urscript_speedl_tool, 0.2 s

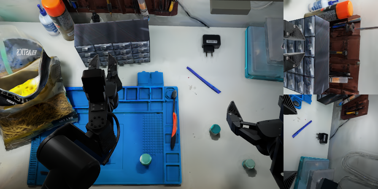R 252 669 204, -7 59 80, 99 -2 10, 108. L -128 729 335, -7 38 92, 100 0 7, 29. Camera 867, -3 95 30, 100 3 0

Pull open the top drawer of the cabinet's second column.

speedl(in_tool([0.000, 0.000, 0.000, 0.00, 0.00, 0.00]), a=5) # right
rq_move(0) # right
speedl(in_tool([0.004, 0.001, 0.028, 0.00, 0.00, 0.00]), a=5) # left
rq_move(189) # left
